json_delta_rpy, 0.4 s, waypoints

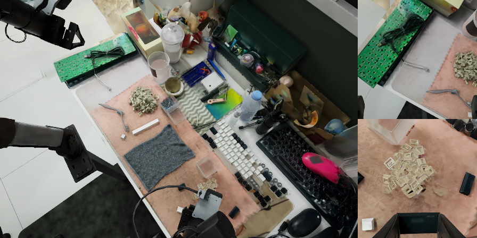R 276 -192 101, 46 18 -87, 56 -82 13, 35. L 200 417 308, 38 26 -89, 55 -84 -1, 98. Camera 225 -132 785, 20 31 -93, 84 -55 0

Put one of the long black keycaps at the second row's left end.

{"right": {"position": {"x": 120.9, "y": 123.7, "z": 6.9}, "rotation": {"roll": 0.8, "pitch": 6.2, "yaw": -19.1}, "grip": 0.34}, "left": {"position": {"x": 0.0, "y": 0.1, "z": -0.1}}}
